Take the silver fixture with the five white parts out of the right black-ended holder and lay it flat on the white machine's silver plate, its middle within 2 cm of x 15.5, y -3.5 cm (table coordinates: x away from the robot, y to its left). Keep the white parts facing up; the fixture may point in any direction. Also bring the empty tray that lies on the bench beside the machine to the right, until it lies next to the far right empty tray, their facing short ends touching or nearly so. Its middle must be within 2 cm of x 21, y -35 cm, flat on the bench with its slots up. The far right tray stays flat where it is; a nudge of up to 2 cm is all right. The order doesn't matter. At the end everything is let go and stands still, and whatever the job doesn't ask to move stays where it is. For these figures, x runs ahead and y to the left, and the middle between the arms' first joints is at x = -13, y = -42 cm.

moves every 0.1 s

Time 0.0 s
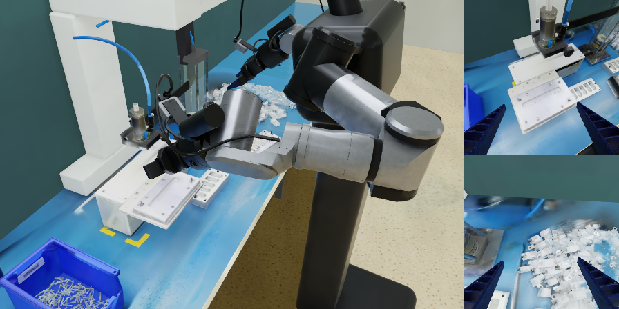C536 R497660589426562527532497595104e594652548 L464629427450559563576496564103e563587373

L502504507501503500500
L504509514502506501500
L509519530504512501490
L513527542505517500490
L518534551502523498485e468534497
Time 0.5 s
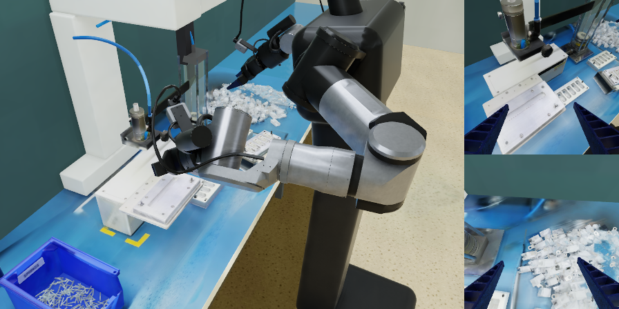C536 R497660589426562527532497595104e594652548 L469639440464556575588494547092e556593372

L521538553499526498490e458534499
L522538555495528498485
L524540552491530498489
L523536545488529500486e433503507
L521533539487527501491e433501514
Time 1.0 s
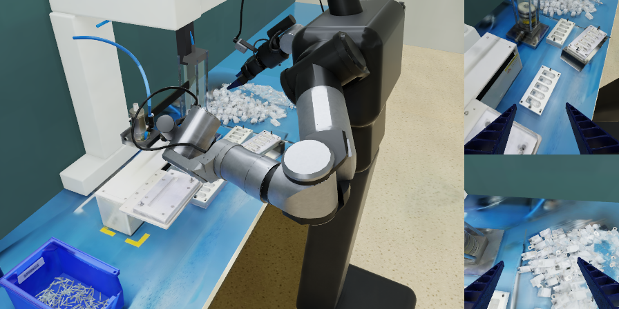C536 R497660589426562527532497595104e594652548 L480659465504568573600495499070e528600373

L517524531489523502491
L513519521490518503495
L509515516491514503494
L508512514493513503500e472506516
L509513513492514504494e474512519
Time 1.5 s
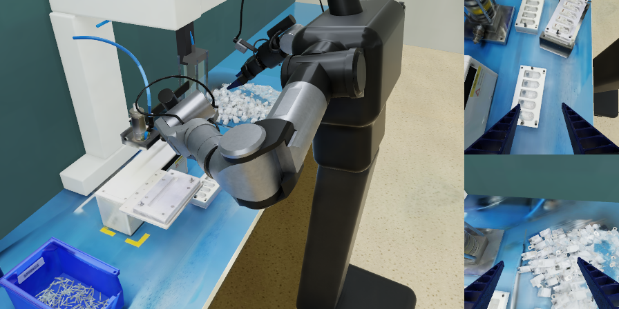C536 R497660589426562527532497595104e594652548 L486668475520580556595497470060e506599381

L509514515491514505495
L508510513493512505495
L507506511495510504500
L504503506498505502500
L501500503
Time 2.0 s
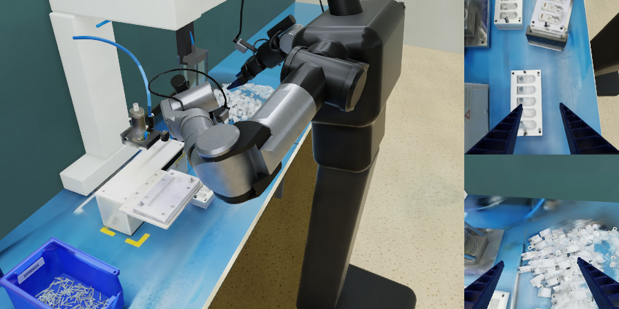C536 R497660589426562527532497595104e594652548 L489672479523586545590500455055e497603389

hold
hold
hold
L500504500497500501500
L499508500494500503500
L499517501488501506489
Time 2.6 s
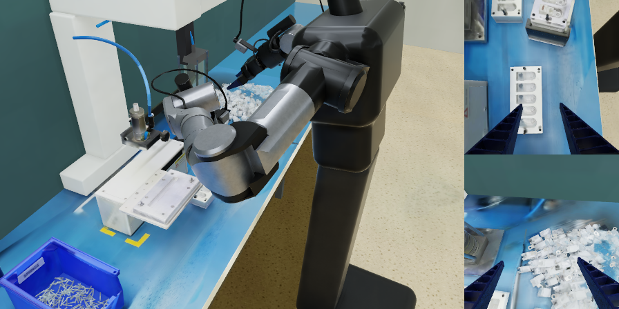C536 R497660589426562527532497595104e594652548 L488676478519590538590500456053e495605392

L498524501483501508489
L499525502482502509486
L498524502483502509491
L499521502488501506492
L499518501492501504500
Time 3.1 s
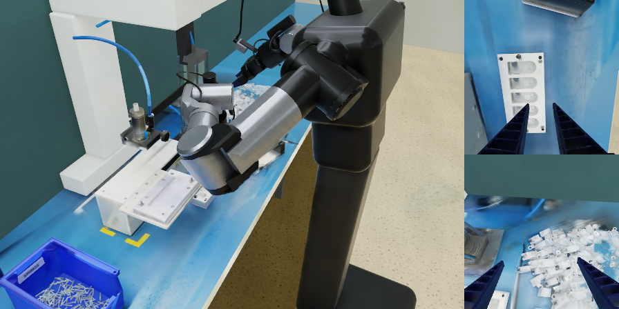C536 R497660589426562527532497595104e594652548 L487688478506599512589500455035e488615408

L499517499496500502500
L500516500
L501514500
L501513500
L501508500499500500466
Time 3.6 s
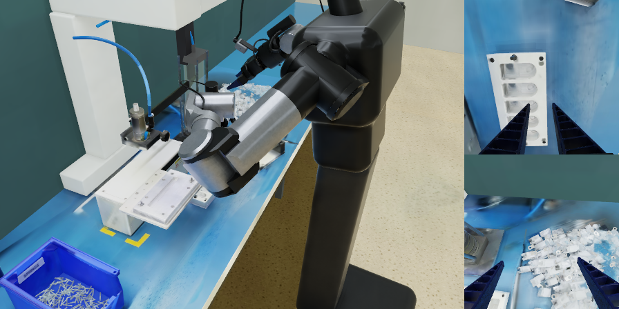C536 R497660589426562527532497595104e594652548 L487694478505599510589500455027e489619410

L501503499499500500466
L500501500500500500480
L499500500500500500487
L499500500500500500487
L500500500500500500487
L500494500
L499488500
